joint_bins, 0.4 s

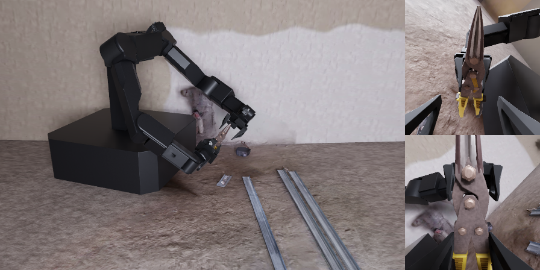R joints -31 24 64 -43 -52 69 -32, 407 -61 245, 27 94 22, 81 -9 -58, 43. L joints 47 -9 -57 32 97 -73 -70, 446 -11 288, -35 -86 -37, -80 7 59, 74. Camera 904 -1604 878, -32 88 -34, 94 34 0

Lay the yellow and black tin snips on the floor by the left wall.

128 128 128 128 128 128 128 0 127 134 129 134 114 138 139 189
